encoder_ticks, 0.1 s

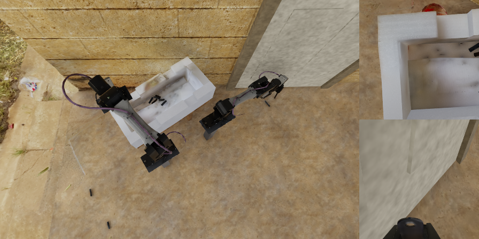R joints -91 190 122 52 1 -9, -9 -874 281, -2 -97 -26, -99 -2 16, 11. L joints 12 75 91 -79 7 12, 276 251 759, 47 -1 -88, -2 -100 1, 90. Camera -211 201 1585, 27 -17 -95, -54 -84 0
1018,4206,3439,2644,2055,1942,11,2190,2898,3085,1147,2125,2182,90

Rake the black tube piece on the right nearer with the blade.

1023,4168,3369,2674,2077,1940,0,2190,2898,3085,1147,2125,2182,90
